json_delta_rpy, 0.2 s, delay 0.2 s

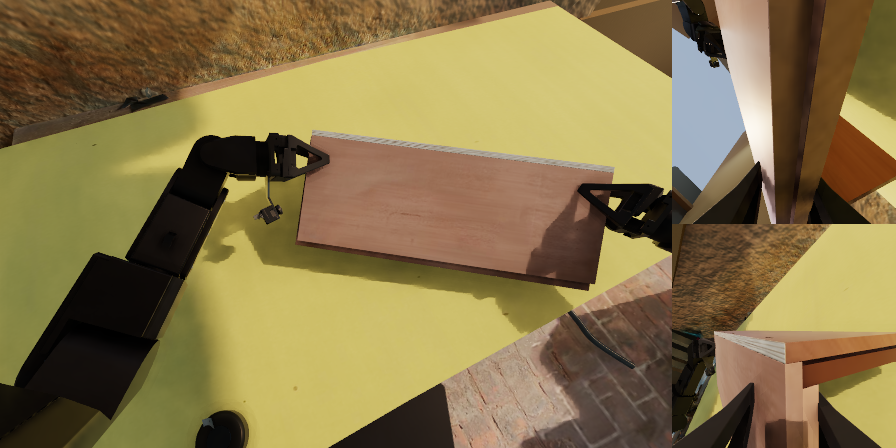R 506 -384 122, 68 70 -21, 33 -56 -76, 39. L 572 52 125, 19 -95 -25, 52 32 -80, 31. Base. Camera 219 26 519, 50 0 -87, 0 -100 0

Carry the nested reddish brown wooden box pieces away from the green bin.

{"right": {"position": {"x": 6.4, "y": -17.3, "z": -10.3}, "rotation": {"roll": 0.0, "pitch": 0.8, "yaw": -0.9}, "grip": 0.00}, "left": {"position": {"x": 13.0, "y": -18.4, "z": -11.3}, "rotation": {"roll": 0.0, "pitch": 0.7, "yaw": -0.8}, "grip": 0.00}}
